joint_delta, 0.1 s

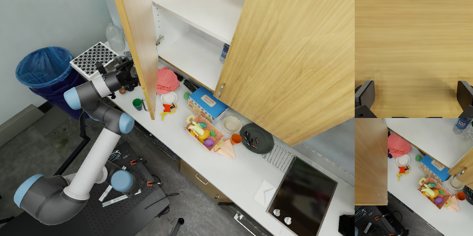R joints -167 -114 101 -167 -120 -90, 409 102 757, 95 -30 0, 0 0 100, 85. Camera 123 -327 1272, 35 29 -89, 64 -77 0

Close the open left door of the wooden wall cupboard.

R451507499497547500500
